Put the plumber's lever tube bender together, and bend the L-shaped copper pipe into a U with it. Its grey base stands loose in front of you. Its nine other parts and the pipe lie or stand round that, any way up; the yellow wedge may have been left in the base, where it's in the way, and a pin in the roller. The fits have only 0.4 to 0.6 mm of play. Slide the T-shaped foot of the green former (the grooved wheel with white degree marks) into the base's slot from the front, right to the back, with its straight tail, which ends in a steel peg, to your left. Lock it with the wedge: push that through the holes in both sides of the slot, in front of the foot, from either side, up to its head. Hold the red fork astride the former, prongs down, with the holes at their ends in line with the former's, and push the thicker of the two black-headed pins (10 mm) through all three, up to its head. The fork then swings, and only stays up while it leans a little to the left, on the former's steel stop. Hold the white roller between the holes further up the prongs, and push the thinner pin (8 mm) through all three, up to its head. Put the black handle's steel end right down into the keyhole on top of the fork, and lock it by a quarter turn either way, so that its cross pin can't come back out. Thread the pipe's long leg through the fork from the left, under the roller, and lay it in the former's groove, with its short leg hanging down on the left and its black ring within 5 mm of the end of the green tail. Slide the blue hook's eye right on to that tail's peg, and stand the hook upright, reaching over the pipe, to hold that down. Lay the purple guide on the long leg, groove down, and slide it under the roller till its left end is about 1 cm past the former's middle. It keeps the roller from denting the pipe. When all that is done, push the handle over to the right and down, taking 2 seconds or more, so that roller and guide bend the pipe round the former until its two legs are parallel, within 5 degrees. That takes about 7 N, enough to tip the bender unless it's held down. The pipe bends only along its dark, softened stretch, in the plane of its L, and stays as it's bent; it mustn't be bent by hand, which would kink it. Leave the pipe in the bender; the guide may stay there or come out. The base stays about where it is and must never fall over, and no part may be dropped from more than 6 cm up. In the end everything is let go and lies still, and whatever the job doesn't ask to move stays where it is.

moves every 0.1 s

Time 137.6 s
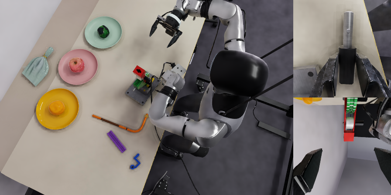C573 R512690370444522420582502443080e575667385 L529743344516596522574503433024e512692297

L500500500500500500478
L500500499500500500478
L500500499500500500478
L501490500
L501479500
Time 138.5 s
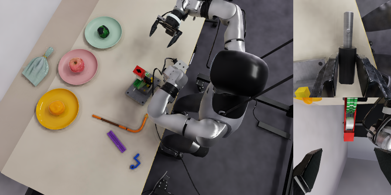C573 R512690370444522420582502443080e575667385 L530733344515596522573504432024e511686299

L500497499
L499498500
L500498500
L500498500
hold
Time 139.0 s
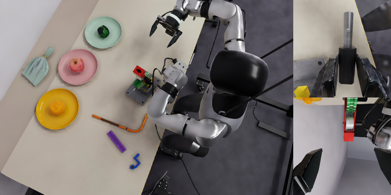C573 R512690370444522420582502443080e575667385 L530733344515596522574504433024e510686298

hold
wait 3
L497489500502504503490
L494478501504507506490
L492465502506511509490
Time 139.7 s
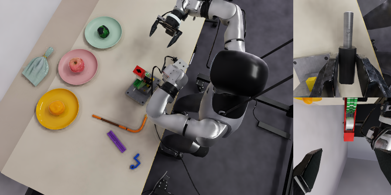C573 R512690370444522420582502443080e575667385 L528729344512596523571508430024e509683298

L492460502507514511490
L491455501508515512490
L492455501509516512490
L492454502509516511490
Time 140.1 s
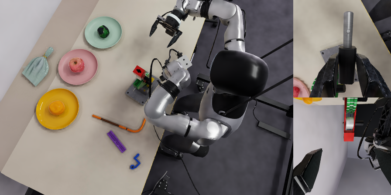C573 R512690370444522420582502443080e575667385 L524711345501595532553527420024e507668294

L491454503509516512490
L489453504509515513490
L489453504509515513490
L487452503509515513490
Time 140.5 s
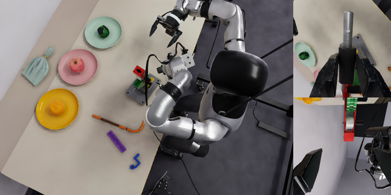C573 R512690370444522420582502443080e575667385 L520696345495591541535540415024e507658288

L486452502509515513490
L479454496509513515490
L474455490508511517490
L467457483507509519490
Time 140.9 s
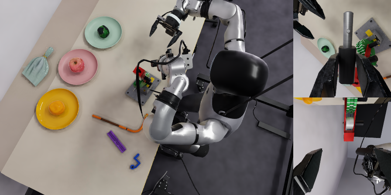C573 R512690370444522420582502443080e575667385 L513678342485584552509554416024e508652277

L465459479506508520490
L464462477505507521490
L465464478505507521490
L471475486502506521490e508497480
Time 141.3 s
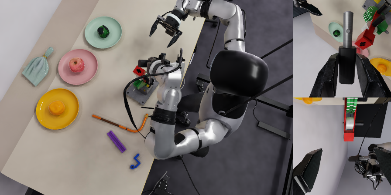C573 R512690370444522420582502443080e575667385 L501665334470575560487559420024e510651266

L475485492500505520490e506496488
L482497499496505520490
L483505502495503519490
L485507505495503520490
